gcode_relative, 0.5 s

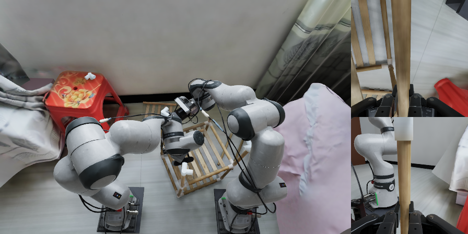R 365 93 410, -60 79 -13, 80 60 -2, 17. L 256 63 289, 15 42 -89, -38 86 34, 20. Camera -170 26 1345, 54 0 -84, 2 -100 2

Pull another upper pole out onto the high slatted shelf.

T1 G91 G1 X0.8 Y-0.9 Z21.3 A-0.1 B0.1 C0.0 S0.0
T2 G91 G1 X-1.2 Y0.2 Z-1.7 A0.0 B0.0 C0.0 S0.4
